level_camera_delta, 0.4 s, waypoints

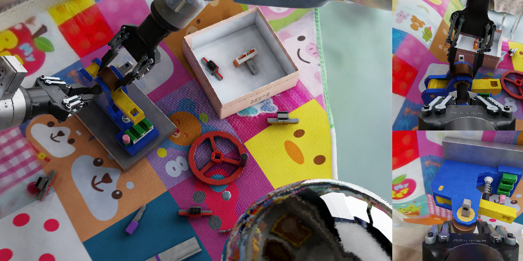R -170 929 499, -65 68 -34, 64 26 -72, 45. L -202 932 470, 53 70 47, 67 -1 -74, 20. Camera 1113, 0 92 39, 100 0 0

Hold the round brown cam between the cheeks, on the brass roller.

R504496502499500501517 L502500503501500501480
